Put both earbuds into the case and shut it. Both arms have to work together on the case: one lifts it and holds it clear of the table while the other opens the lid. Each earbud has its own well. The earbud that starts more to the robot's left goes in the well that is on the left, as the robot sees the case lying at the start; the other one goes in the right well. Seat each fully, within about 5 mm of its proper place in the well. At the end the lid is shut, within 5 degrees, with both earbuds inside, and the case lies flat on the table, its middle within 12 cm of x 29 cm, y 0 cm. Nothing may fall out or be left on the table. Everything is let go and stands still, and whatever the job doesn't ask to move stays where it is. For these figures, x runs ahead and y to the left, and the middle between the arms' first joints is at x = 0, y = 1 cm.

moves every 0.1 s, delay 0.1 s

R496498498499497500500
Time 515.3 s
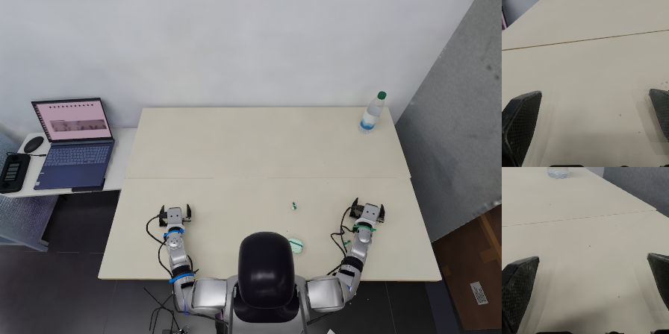C559 R609753364538519590592490463082e566731283 L422755363483525595597520513082e448735276

R491496495499495500500
R481492490497489500500
R474487487497484500500
R467487485496480501500
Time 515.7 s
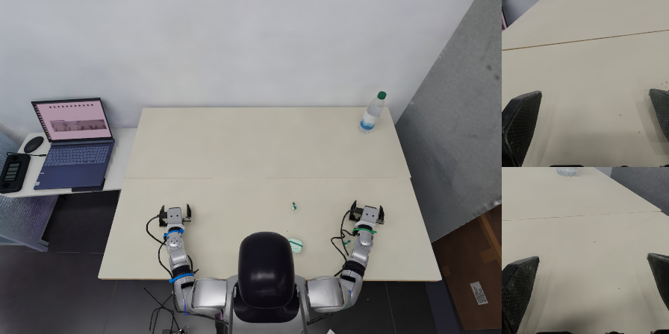C559 R603751359526523594596487477082e567731276 L422755363483525595597520513082e448735276

R465486485496478501500
R463491484496478501500
R464495483496478501500
R464498482496478501500
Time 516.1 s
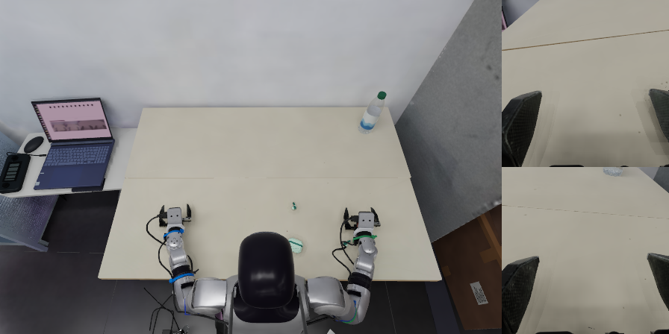C559 R592749354503528596599487501082e570729267 L422755363483525595597520513082e448735276

R466499480495478501500
R466498480495479501500
R466496480496479501500
R466497480496479501500
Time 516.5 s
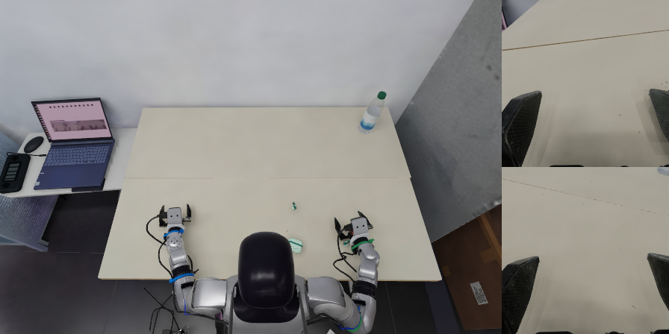C559 R580749347478534591595488528082e572726261 L422755363483525595597520513082e448735276

R467498479496479500500
R467498479496479500500
R467499478495479501500
R467499479495479501500
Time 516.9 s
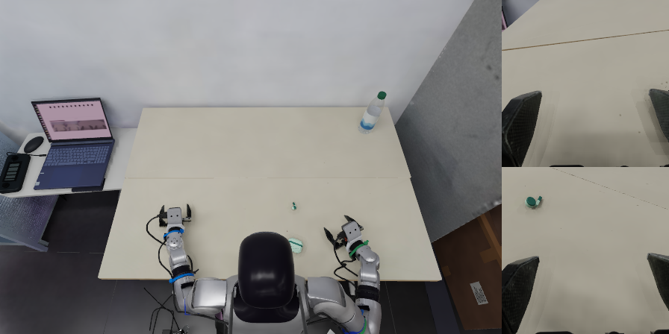C559 R567749340455539580584490553082e574723258 L422755363483525595597520513082e448735276

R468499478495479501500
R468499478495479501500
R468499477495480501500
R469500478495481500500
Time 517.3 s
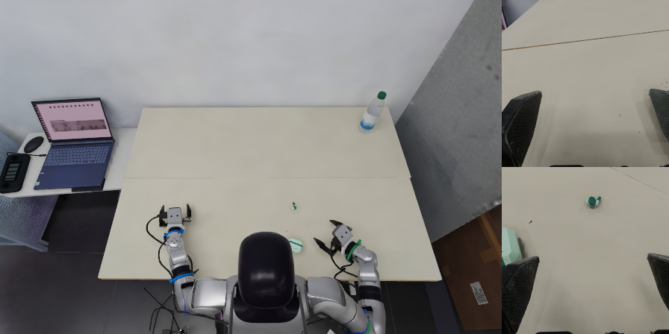C559 R555748333435543563567494574082e576720258 L422755363483525595597520513082e448735276

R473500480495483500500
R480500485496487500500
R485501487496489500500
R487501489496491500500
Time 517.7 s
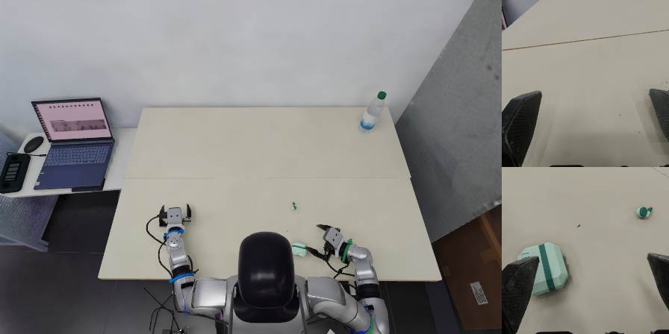C559 R546748327425546547552497586082e578718259 L422755363483525595597520513082e448735276

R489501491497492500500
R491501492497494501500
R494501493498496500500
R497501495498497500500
